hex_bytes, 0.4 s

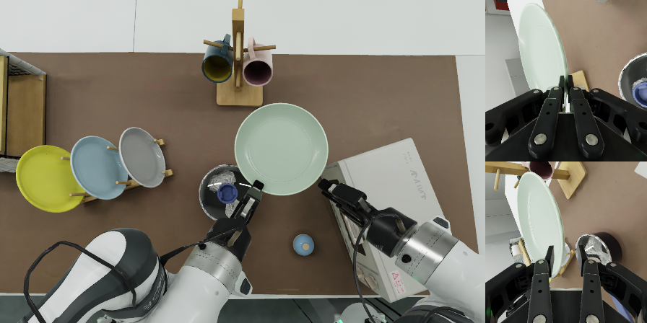R 178 548 7, -59 61 54, 44 80 -42, 34. L 34 563 11, 41 59 70, -30 81 -51, 7. Camera 864, 1 99 12, 100 -1 0

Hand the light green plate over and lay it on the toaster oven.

8038088ED7F58018009C0800800800800800800FFD
